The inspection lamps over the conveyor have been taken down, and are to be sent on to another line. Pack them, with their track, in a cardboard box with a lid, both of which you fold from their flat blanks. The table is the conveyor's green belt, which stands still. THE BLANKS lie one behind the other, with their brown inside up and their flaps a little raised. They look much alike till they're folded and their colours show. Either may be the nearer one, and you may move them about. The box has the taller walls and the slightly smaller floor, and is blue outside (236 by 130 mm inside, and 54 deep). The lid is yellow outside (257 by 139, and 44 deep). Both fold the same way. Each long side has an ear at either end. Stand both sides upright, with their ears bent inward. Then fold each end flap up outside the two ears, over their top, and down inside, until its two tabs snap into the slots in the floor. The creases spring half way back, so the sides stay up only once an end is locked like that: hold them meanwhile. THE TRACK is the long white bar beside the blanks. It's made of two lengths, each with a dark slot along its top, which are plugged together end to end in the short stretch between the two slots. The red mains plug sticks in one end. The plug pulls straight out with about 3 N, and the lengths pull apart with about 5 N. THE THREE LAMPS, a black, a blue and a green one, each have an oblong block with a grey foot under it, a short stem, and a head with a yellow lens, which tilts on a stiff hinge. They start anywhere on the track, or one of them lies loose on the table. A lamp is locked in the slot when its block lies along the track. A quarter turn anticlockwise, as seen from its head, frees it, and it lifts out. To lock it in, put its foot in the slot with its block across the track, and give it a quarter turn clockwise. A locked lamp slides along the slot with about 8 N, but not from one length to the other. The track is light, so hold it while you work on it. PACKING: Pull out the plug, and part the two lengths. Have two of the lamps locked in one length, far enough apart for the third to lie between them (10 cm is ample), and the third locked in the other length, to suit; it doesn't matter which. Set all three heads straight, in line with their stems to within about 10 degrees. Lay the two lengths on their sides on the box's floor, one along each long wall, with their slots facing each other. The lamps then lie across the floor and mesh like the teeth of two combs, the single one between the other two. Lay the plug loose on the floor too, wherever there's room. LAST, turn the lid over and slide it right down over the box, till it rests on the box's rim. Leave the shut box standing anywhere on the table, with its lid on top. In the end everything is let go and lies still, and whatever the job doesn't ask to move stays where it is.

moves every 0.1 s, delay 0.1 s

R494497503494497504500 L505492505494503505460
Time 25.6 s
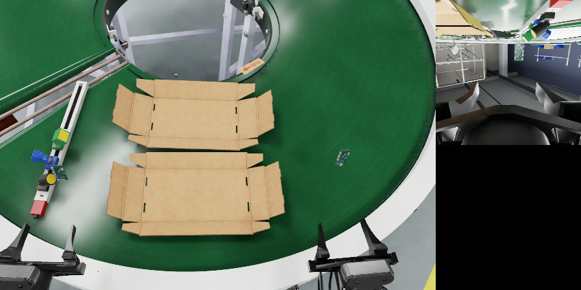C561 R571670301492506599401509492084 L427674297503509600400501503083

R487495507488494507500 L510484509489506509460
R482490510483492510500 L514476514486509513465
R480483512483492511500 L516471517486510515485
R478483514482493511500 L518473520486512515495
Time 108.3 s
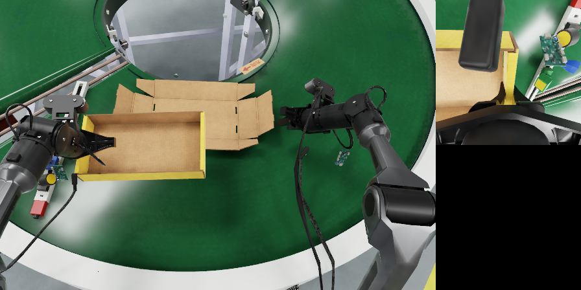C561 R553694373447577536417444498030 L433681344498592539400500493009

R493486514505506506500 L501513491493500499493
R493487513504505506500 L501513491493500499493
R494485513505505506500 L501512491493500500493
R494482512505504505500 L501512491494500500493
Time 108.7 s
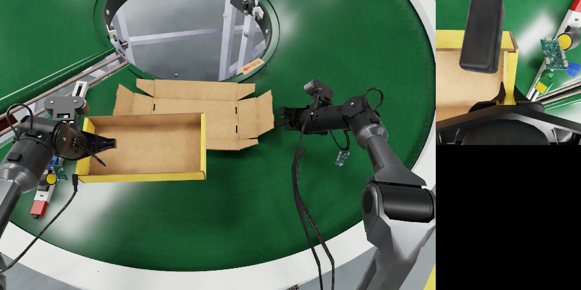C561 R553696374446576535419442500030 L434681343498593538400501493009

R495479512506504504500 L500511492494499500493
R495478511506504504500 L500511493494499500493
R495478511506504504500 L500511493495499500493
R495478511506504504500 L500511493495500500493
R495478511506504504500 L500510493495500500493
R495478511506503504500 L500510493495500500493
R495478511506503504500 L500510493495499500492
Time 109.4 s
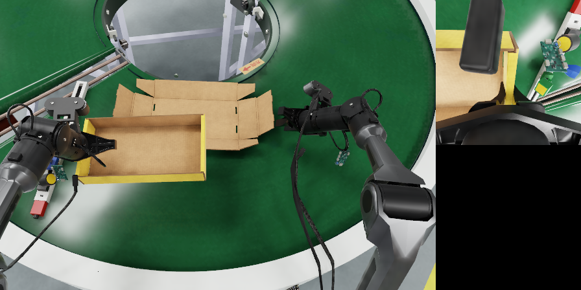C561 R553697374446576535419442501030 L434682343498593537400501493009

R495477511506503504500 L500510493495499500493
R495477511506503504500 L500510493495500500493
R495477511506503504500 L500510493495500500493
R495477511506503504500 L500510493495500500493
R495477511506503504500 L501510493495499500493
R496479509505503503500 L501510493495499500492
R498483507504502502500 L500510493495500500493
R499488504503501501500 L500510493495500500493
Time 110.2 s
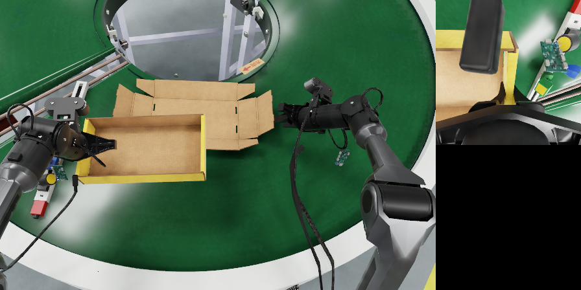C561 R552694376444574538421439502030 L434682343498593537400501493009

R500491503503501500500 L500510493495500500493
R500492503 L500510493495499500493
R500492502 L500510493495499500493
R499492502 L500510494495499500493
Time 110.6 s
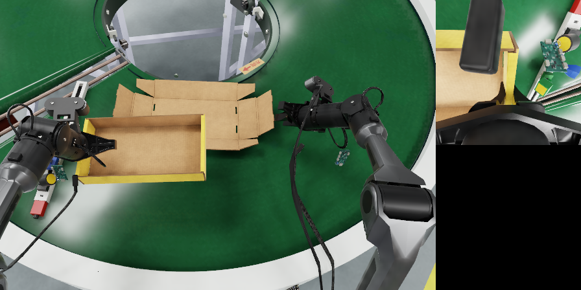C561 R552693376444573539421439502030 L434682343498593537400501493009

R499492502 L500510494495500500493
R499492501 L500509493495500500493
R500492502 L500510493495500500492
R500492502 L500510493495499500493
R500493502 L500510493495499500493
R500493502 L500509493495499500493
R496494505503501500500 L500507496496500500493
R491496509504501500500 L500504498498500500493
R488501512504501500495 L500506496497500500493
R487506513503501500495 L500508495496500500493
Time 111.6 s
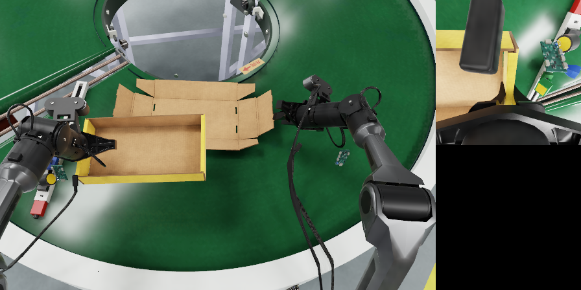C561 R549693378445573541421439500028 L434682343498593537400501493009

R488510514502501500494 L500509494495499500493
R489512514 L500511493494499500493
R493507510 L500511493494499500492
R497501507 L500510493495500500493
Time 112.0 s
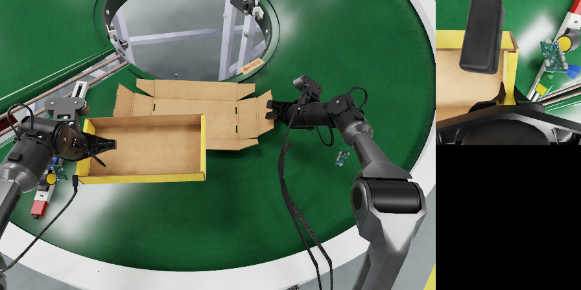C561 R545698381445573541421439501023 L434682343498593537400501493009

R500497504502500500478 L500510493495500500493
R501496504503500500478 L500510493495500500493
R501496503502500500493 L501510493495499500493
R502496503 L501510493495500500493
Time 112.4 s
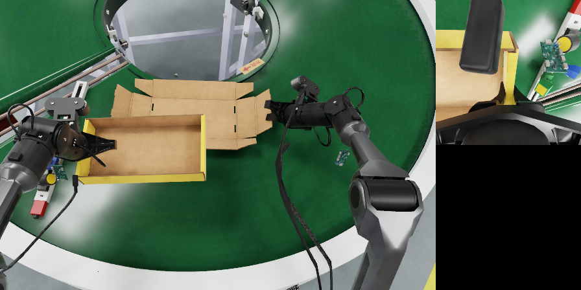C561 R545698381444572541421439500002 L434682343498593537400501493009

R502496503 L500509493495500500493
R502496503 L500509493495500500493
R502494496 L500510493495499500492
R502491490 L500510493495499500493
R500494476 L500510493495499500493
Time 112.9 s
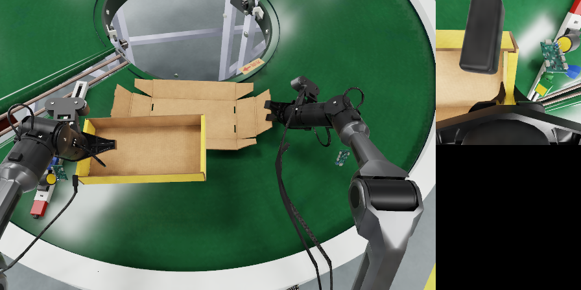C561 R545699379444573540421439501002 L434682343498593537400501493009

R499494466501499499499 L500509493495500500493
R499495466 L500510493495500500493
R498497465501498499499 L500510493495500500493
R497499462501497500499 L500509493495499500493
